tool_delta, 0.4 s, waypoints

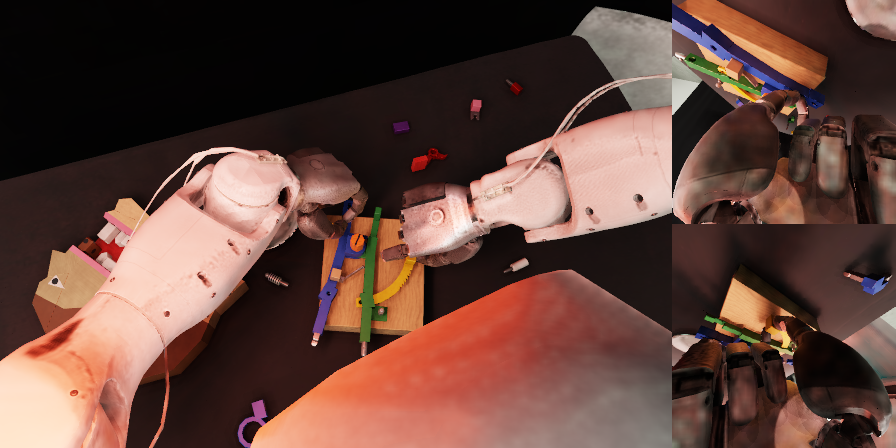R 110 740 240, -12 99 5, 97 13 -23, 11, tips -47 -84 193, -46 -103 194, -28 -77 96, -8 -81 89, 9 -88 81. L 18 740 293, 23 97 -11, 45 -1 89, 0, tips -45 90 186, -45 96 188, -29 79 95, -10 81 92, 9 87 82. Camera 801, 0 93 37, 100 0 0

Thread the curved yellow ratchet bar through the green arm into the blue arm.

R492500500500501512489t500500500m500500500 L500500500500500500500i500500500
